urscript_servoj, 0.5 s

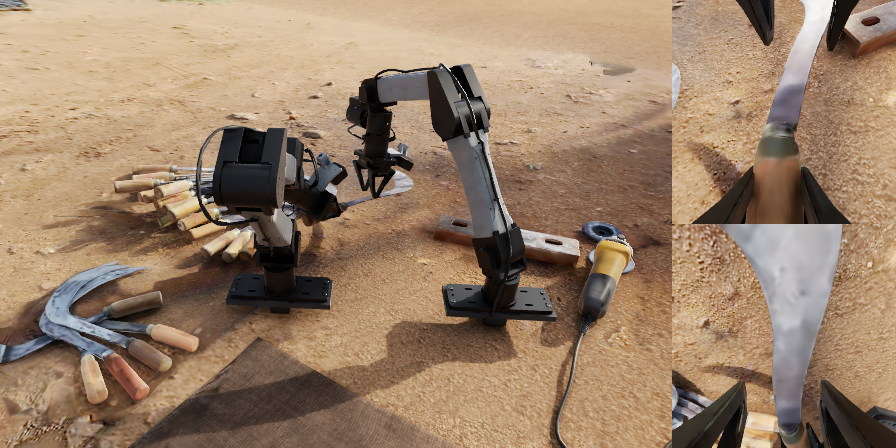R joints 37 124 107 -78 -9 97, 303 41 138, -15 7 -99, -86 -50 10, 51. L joints 0 51 15 -12 31 33, 231 131 117, 56 -53 -64, -70 -72 -3, 28. Camera -742 54 701, 84 6 -54, 7 -100 0
servoj([0.6401, 2.1586, 1.8630, -1.3543, -0.1569, 1.6891]) # right
rq_move(123) # right
servoj([-0.0081, 0.8912, 0.2588, -0.2156, 0.5484, 0.5692]) # left
rq_move(182) # left

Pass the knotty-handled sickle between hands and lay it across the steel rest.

servoj([0.6461, 2.1843, 1.8446, -1.3482, -0.1678, 1.7028]) # right
rq_move(227) # right
servoj([-0.0081, 0.8912, 0.2588, -0.2164, 0.5485, 0.5692]) # left
rq_move(255) # left
